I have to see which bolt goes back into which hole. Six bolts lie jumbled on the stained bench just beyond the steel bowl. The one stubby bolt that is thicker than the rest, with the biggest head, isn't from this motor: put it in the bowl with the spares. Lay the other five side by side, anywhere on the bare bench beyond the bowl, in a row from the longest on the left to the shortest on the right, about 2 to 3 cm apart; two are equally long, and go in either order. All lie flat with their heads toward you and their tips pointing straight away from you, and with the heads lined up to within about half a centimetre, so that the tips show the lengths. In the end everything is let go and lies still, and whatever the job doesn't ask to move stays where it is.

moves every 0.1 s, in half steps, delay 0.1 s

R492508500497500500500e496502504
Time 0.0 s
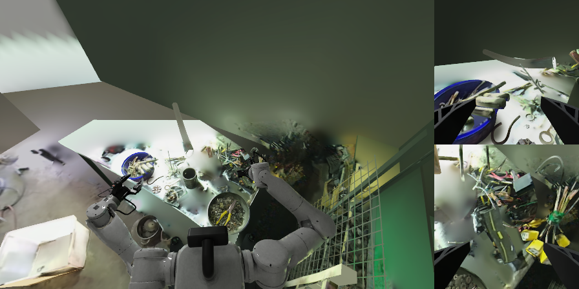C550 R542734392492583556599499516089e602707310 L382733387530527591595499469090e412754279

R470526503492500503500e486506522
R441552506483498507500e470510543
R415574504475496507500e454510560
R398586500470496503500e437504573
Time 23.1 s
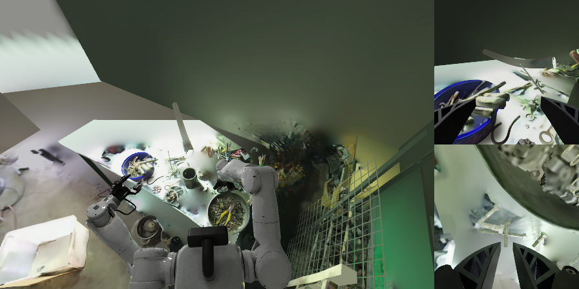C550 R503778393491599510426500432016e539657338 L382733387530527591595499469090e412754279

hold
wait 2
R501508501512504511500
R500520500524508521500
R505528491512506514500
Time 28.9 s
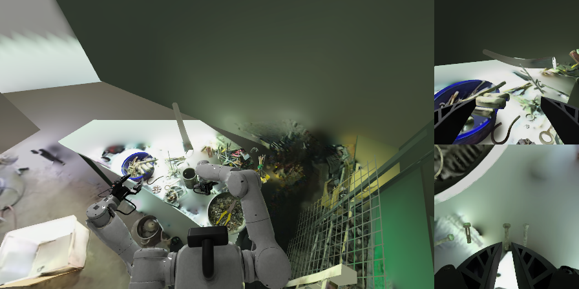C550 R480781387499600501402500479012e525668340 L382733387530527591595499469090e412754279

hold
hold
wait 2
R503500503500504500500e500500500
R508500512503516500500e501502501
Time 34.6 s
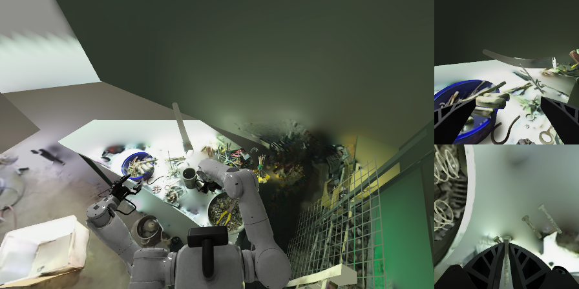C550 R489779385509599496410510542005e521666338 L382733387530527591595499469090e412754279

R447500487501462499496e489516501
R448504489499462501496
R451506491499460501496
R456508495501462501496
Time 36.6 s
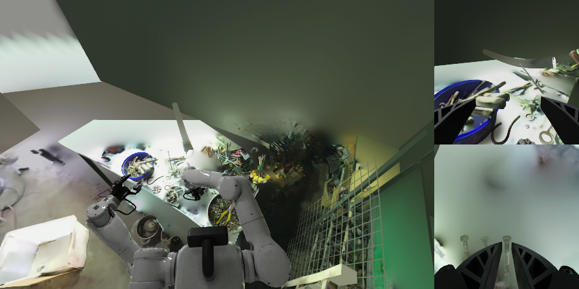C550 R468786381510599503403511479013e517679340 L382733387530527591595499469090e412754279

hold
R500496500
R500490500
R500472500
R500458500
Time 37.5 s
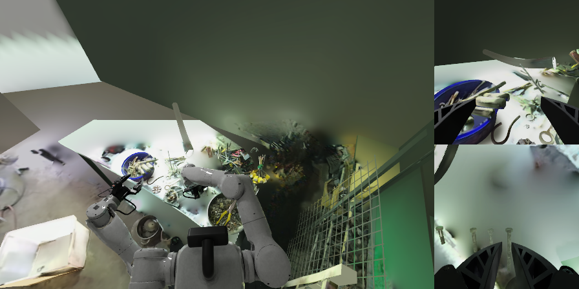C550 R468780382510599503403511480012e519676341 L382733387530527591595499469090e412754279

hold
hold
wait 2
R527502511501504501500e516490503
R595504538502514504500e554466509
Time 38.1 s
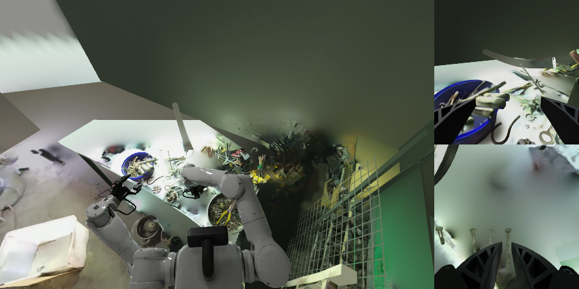C550 R469780382510599503403510480012e522675341 L382733387530527591595499469090e412754279

R674500560500528506500e595442508
R718494554500540508500e617430498
R702492523498540511500e613436488
R637494500496528510500e580458486
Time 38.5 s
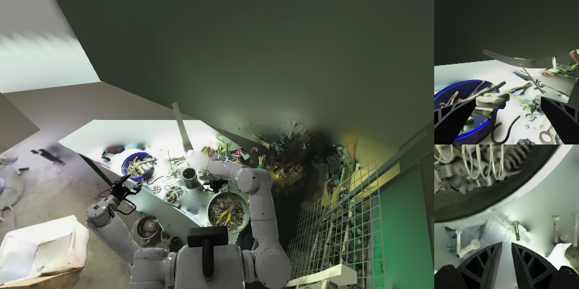C550 R501780390503600501400503500012e537666342 L382733387530527591595499469090e412754279

R558498496499514504500e534482493
R511498499
hold
hold
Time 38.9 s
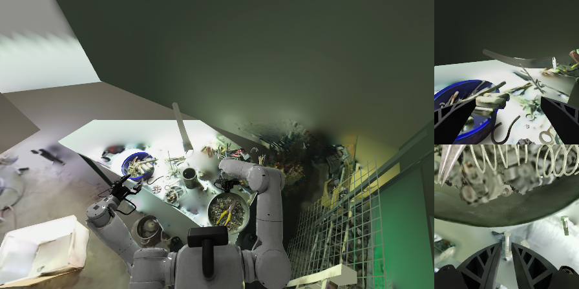C550 R514780390500600500400500509012e546662340 L382733387530527591595499469090e412754279

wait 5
R499510501
R500520503
R501526499
R501526499
R500520500
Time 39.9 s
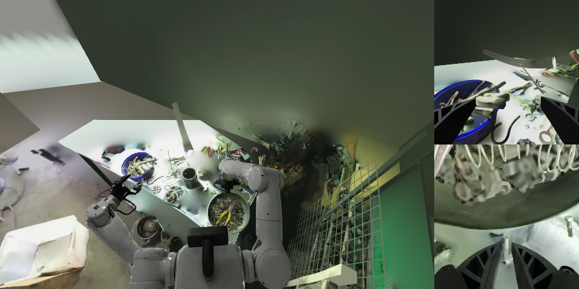C550 R513783390500600500400500510012e545663341 L382733387530527591595499469090e412754279

R500516500
R500512500
R501510499
R501506501500498500487
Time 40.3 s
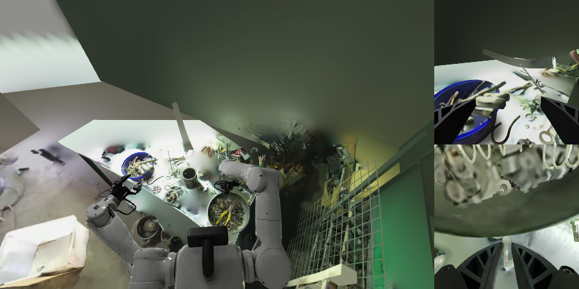C550 R513786390500600500400500510012e545665342 L382733387530527591595499469090e412754279

R500502500500498500487
hold
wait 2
R501496499
R501492499
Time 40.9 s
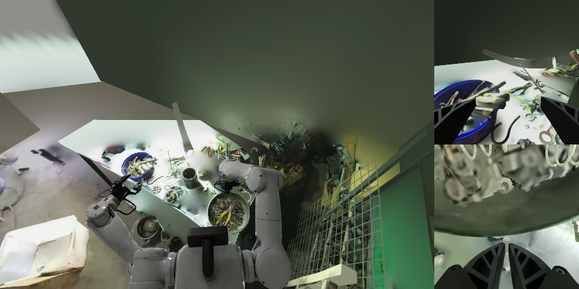C550 R513786391500600500400500509004e545665342 L382733387530527591595499469090e412754279

R500480500
R500472500
R500472500500488500497
R500476500500474500497
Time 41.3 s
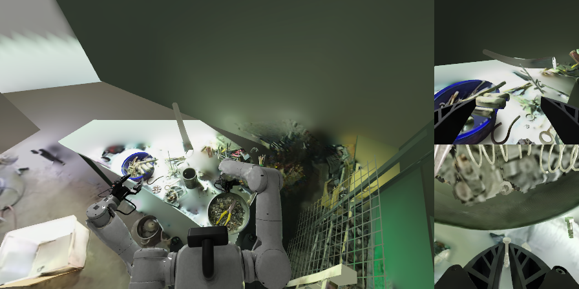C550 R513782390500600500400500507004e545663341 L382733387530527591595499469090e412754279

R499486501500482500497
R499494501
hold
hold
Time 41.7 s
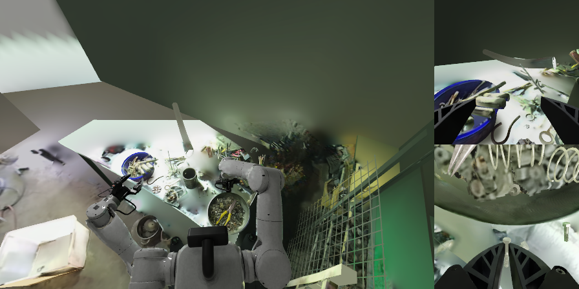C550 R514780390501600500400501497004e545662340 L382733387530527591595499469090e412754279

R479498497501494501496
R457496494501490501497
R436496488501488501497
R429498487500488500497
R453500490500492500497
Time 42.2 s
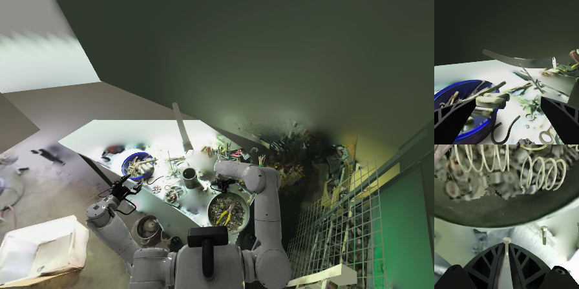C550 R504779389500600501400500490004e541662340 L382733387530527591595499469090e412754279

R453504490500492500497
R443506489501490501497
R453504490501492501497
R466508493500492500497
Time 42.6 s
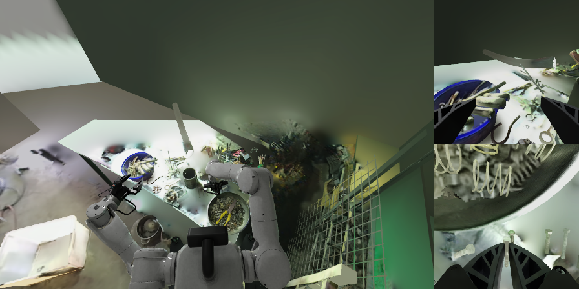C550 R494780386500600501401500484004e535663340 L382733387530527591595499469090e412754279

R461512495500490500497
R466520493500492500496
R479522497
R491520498
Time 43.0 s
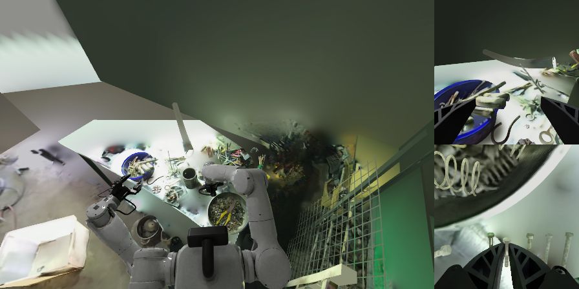C550 R488782385500600501402500479004e531666341 L382733387530527591595499469090e412754279

R497516500
R499512501
R499508501
R501506501
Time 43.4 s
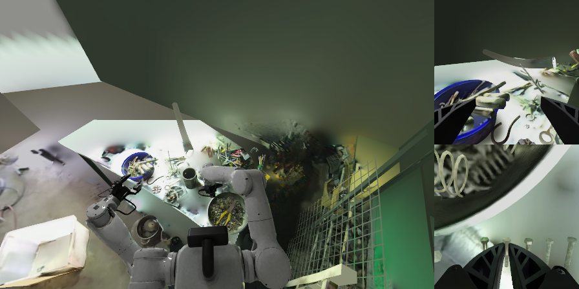C550 R487785385500600501402500478004e530668341 L382733387530527591595499469090e412754279

R501506501
R501504501500502500514
R501502501500502500507
hold
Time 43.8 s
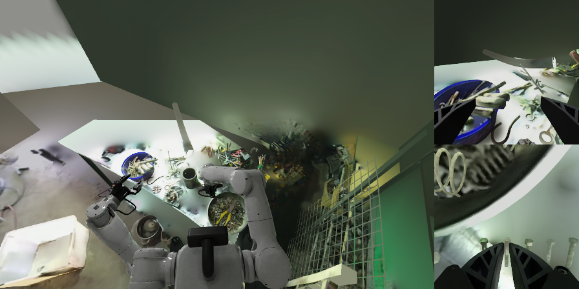C550 R487786385499600501402500479010e530668341 L382733387530527591595499469090e412754279

hold
hold
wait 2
R500494500
R500488500
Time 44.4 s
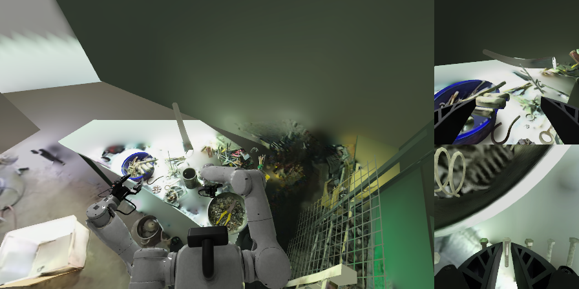C550 R487786385500600501402500479011e530668341 L382733387530527591595499469090e412754279

R499472501500498500507
R499458499500498500507
R497470500
R499490499
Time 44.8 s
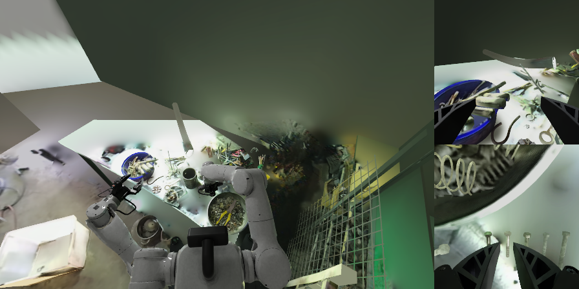C550 R487781385500600501402500479017e530665341 L382733387530527591595499469090e412754279

hold
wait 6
R500498506501506501500e503498500
R505498515504518504500e507500501
R517496529506536505500e516500503
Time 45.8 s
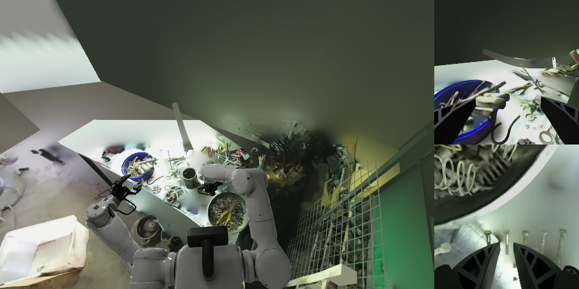C550 R487780386499600502402499482017e531664340 L382733387530527591595499469090e412754279

R530496538505552507500e521500503
R545498543505564507500e526502504
R560498541503572503500e529502504
R568500529500576500500e531504504
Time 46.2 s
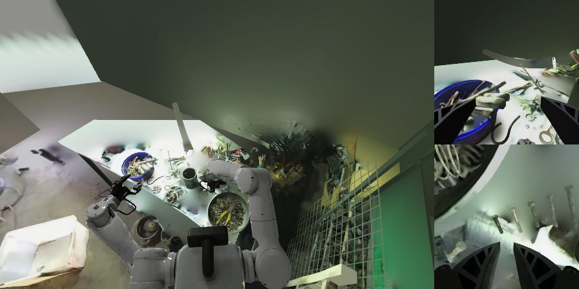C550 R493779393496600507403494523017e536664341 L382733387530527591595499469090e412754279

R570502518496574499500e531504504
R568504502490570499500e530504503
R559504494490560499500e526504501
R545504492491546498500e518502500
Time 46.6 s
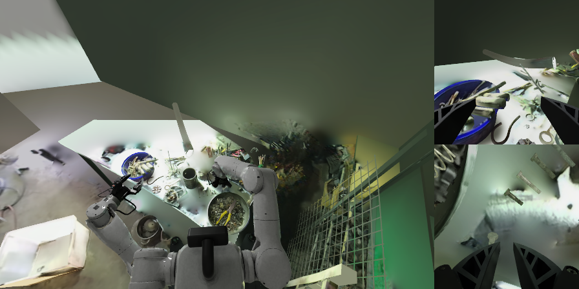C550 R506779395499600504427497569017e541665341 L382733387530527591595499469090e412754279

R528502493493528499500e510502501
R511502497497510500500e504502501
R506502500
hold
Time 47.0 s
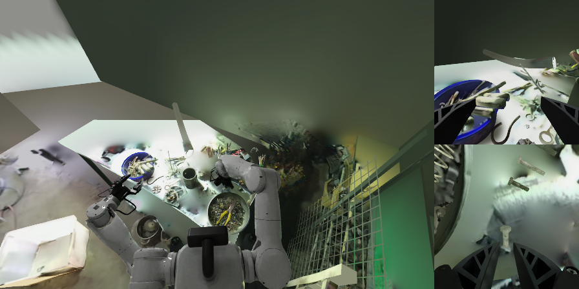C550 R511779394500600500440500580017e544666342 L382733387530527591595499469090e412754279

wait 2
R499510499489500512500
R497520497480498525500
R501524501488500516500
R501524501
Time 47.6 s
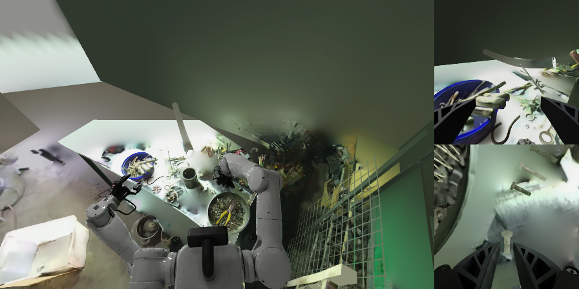C550 R511782394490599492439501579017e547670343 L382733387530527591595499469090e412754279

R496518499
R497514500
R499508501
R497506500
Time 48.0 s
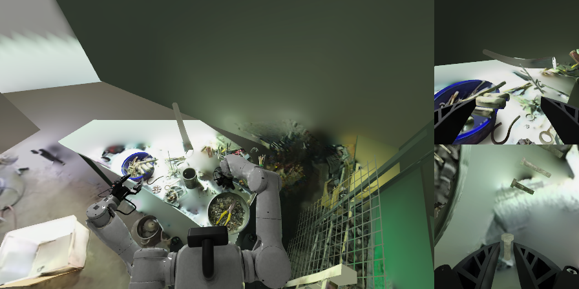C550 R511785393489599491439500579017e547672344 L382733387530527591595499469090e412754279

R499504501501500501483
R499502501501500501483
R500502500500500500493
R500502500500500500494
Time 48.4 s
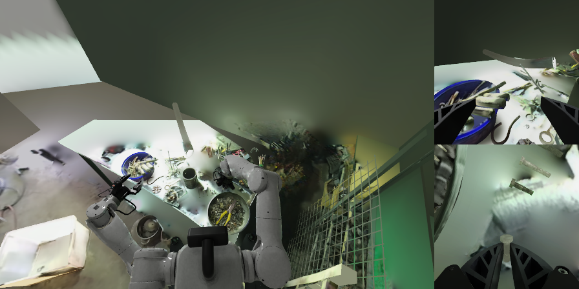C550 R510786394489599492439500579007e547672344 L382733387530527591595499469090e412754279

R500502500500500500494
R500496500
R501492501
R501480501
R500470500
R497470500
R497474500
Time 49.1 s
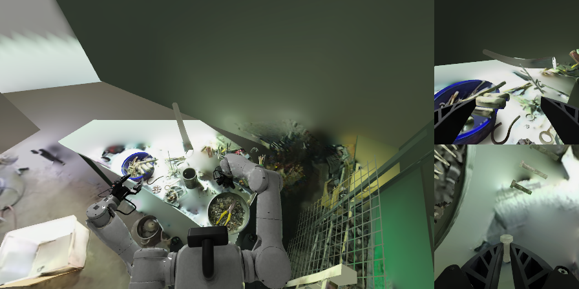C550 R511782394489599492439500579007e547670343 L382733387530527591595499469090e412754279

R500450497504500496494
R501426496505500491494
R502424489508500491494
R505438480509500490494
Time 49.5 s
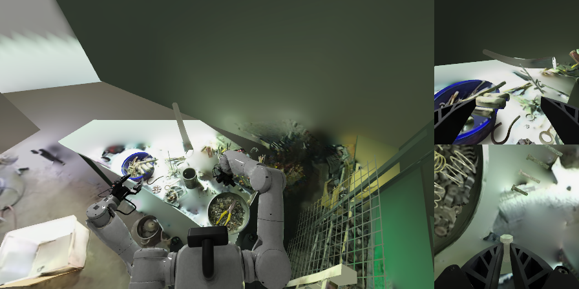C550 R512772393493600495440500580007e548662340 L382733387530527591595499469090e412754279

R502466486505498494494
R500488497
hold
hold
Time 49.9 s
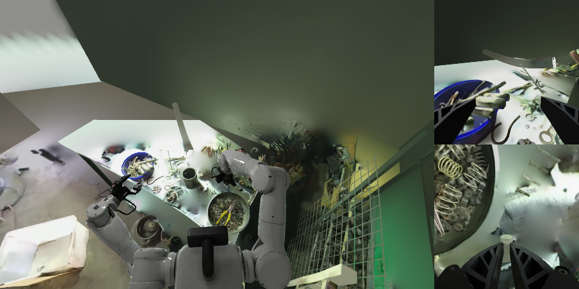C550 R512766391497600498439500579007e548655337 L382733387530527591595499469090e412754279

hold
R501498496e500496497
R505500483e501486493
R512504465501496499494e501472484
R524506449501496496494e500462476
R535506432501496496494e498452469
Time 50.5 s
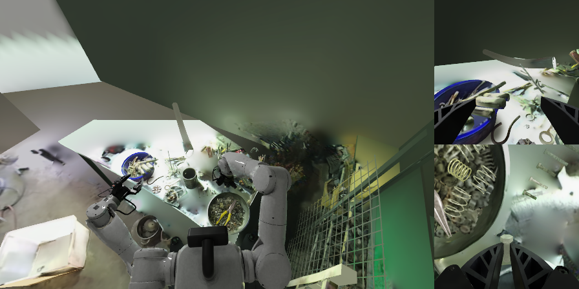C550 R514766386497600499438499578007e549652335 L382733387530527591595499469090e412754279

R543506420e501448463
R549506412500500497494e502448459
R552504409e501452457
R551502414500504497494e499456459
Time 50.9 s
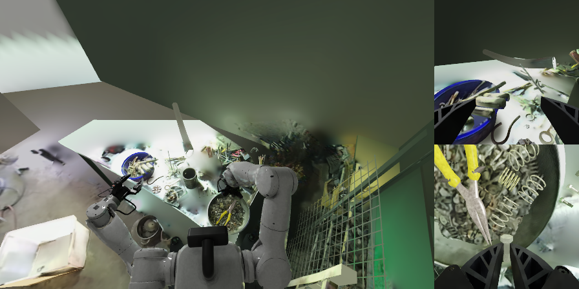C550 R522767371499600500437499577007e549642327 L382733387530527591595499469090e412754279

R544500421500506497494e499464462
R535500437e500474470
R521500462e500484482
R509500484e498494493
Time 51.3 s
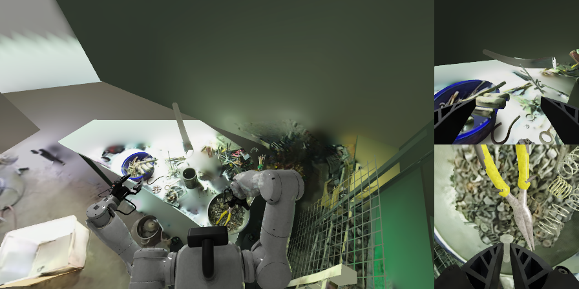C550 R530768357500600500439500579007e549635321 L382733387530527591595499469090e412754279

hold
hold
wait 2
R500520500
R500540500
